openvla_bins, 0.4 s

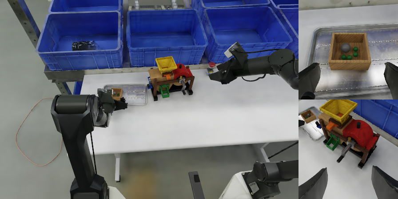R 264 -108 705, -58 1 81, 65 -59 48, 59. L -178 -2 894, 5 -36 93, 100 5 -4, 86. Camera 733, 0 -63 -78

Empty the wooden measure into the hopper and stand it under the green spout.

128 128 128 128 128 128 152 129 122 143 128 128 128 221
